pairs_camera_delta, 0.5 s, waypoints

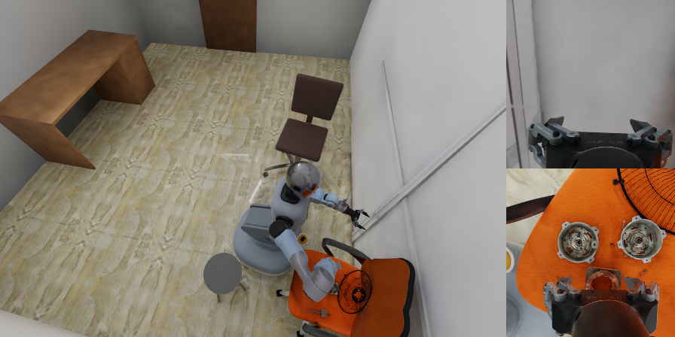R 437 699 1556, 7 52 85, 22 82 -53, 87. L 807 388 1660, 83 55 -9, -51 70 -49, 103. Camera 1760, 0 -56 -83

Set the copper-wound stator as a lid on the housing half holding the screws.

R: position x=-21 y=+8 z=-12 rotation rx=-2.2 ry=-0.2 rz=+7.5 grip=+1
